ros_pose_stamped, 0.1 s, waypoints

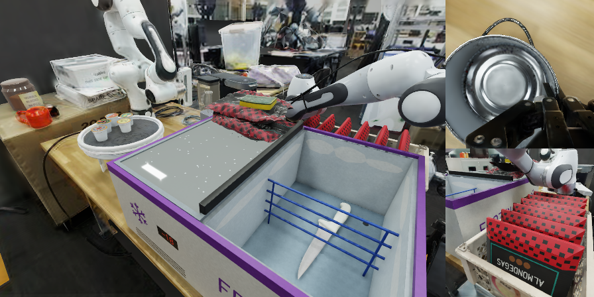R 828 -201 38, 24 -10 -97, -76 -64 -12, 5. Camera 258 629 553, 68 -53 -50, -62 -78 -1
pose: {position: {x: 0.8278, y: -0.2015, z: 0.0382}, orientation: {x: -0.897, y: 0.423, z: -0.129, w: 0.007}}
gripper: {position: 0.0051}

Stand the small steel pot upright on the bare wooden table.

pose: {position: {x: 0.8272, y: -0.1999, z: 0.0306}, orientation: {x: -0.898, y: 0.420, z: -0.129, w: 0.008}}
gripper: {position: 0.0002}
